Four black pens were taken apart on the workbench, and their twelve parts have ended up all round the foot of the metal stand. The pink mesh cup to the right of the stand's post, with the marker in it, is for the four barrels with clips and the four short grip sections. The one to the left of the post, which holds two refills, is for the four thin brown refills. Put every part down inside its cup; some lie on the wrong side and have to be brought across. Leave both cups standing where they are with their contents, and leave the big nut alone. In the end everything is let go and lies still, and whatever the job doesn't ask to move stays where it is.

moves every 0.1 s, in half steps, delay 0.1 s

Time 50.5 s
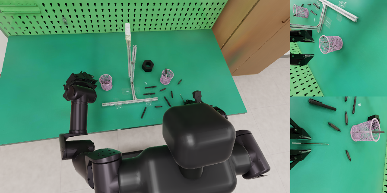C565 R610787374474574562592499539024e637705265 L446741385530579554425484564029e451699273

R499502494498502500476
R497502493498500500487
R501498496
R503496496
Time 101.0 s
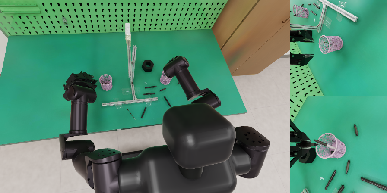C565 R569750421492590543423521440010e590681323 L446741385530579554425484564029e451699273

R502496502
R502496502
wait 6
R498496500500502508492
R498490502503504517492
R500498502502508531492
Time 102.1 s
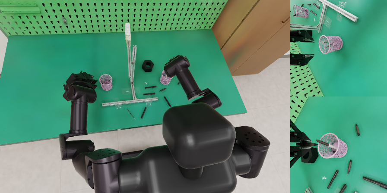C565 R568748422487589544421518442010e592682323 L446741385530579554425484564029e451699273

R500510502500510543492
R506536499498508530492e524516491
R509556494497506514492
R509568487
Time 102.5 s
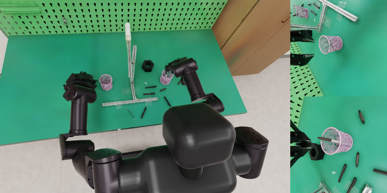C565 R568753423471584545416500446010e596685321 L446741385530579554425484564029e451699273

R507572485
R503562486
R502552488
R499532494
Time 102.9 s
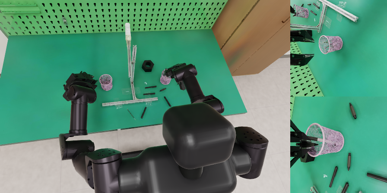C565 R570765421471584545416500446010e596685320 L446741385530579554425484564029e451699273

R499518496
R496508499500498500514
R498504500500500500508
R496500499500500500505
